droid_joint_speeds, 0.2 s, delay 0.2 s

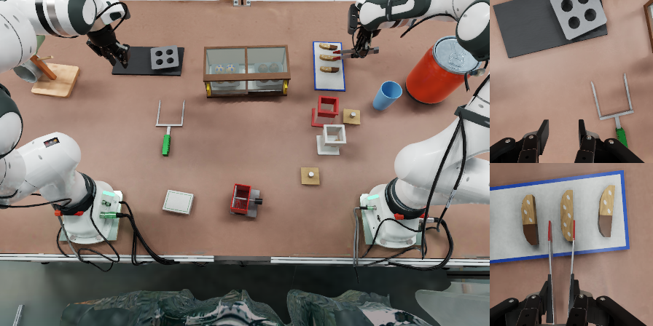R joints -17 33 22 -108 -12 137 -72, 631 -474 73, -1 7 -100, 99 -13 -1, 33. L joints 34 -22 -49 -141 -19 123 14, 427 416 241, 0 0 -100, -25 -97 0, 41. Camera -234 -27 1034, 36 1 -93, 1 -100 -1

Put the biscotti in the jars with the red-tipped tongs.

[-0.01, 0.01, 0.01, 0.01, -0.02, 0.00, 0.01, 0.64, 0.00, 0.00, 0.00, 0.00, 0.00, 0.00, 0.00, 0.55]
